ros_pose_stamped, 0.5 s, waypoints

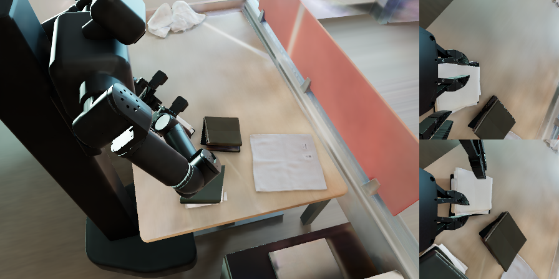R 175 122 88, 28 32 -91, 60 -79 -9, 29. L 137 268 90, 37 19 -91, 55 -84 5, 29. Camera 116 -663 1122, 15 57 -81, 97 -25 0
right_pose: {position: {x: 0.1746, y: 0.1224, z: 0.0879}, orientation: {x: -0.928, y: -0.304, z: -0.185, w: 0.110}}
right_gripper: {position: 0.0289}
left_pose: {position: {x: 0.1371, y: 0.2683, z: 0.0902}, orientation: {x: -0.934, y: -0.284, z: -0.212, w: 0.040}}
left_gripper: {position: 0.0294}

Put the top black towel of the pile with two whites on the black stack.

right_pose: {position: {x: 0.1773, y: 0.0159, z: 0.1272}, orientation: {x: -0.965, y: -0.151, z: -0.204, w: 0.071}}
right_gripper: {position: 0.0403}
left_pose: {position: {x: 0.1671, y: 0.1557, z: 0.1269}, orientation: {x: -0.967, y: -0.138, z: -0.215, w: 0.004}}
left_gripper: {position: 0.0404}
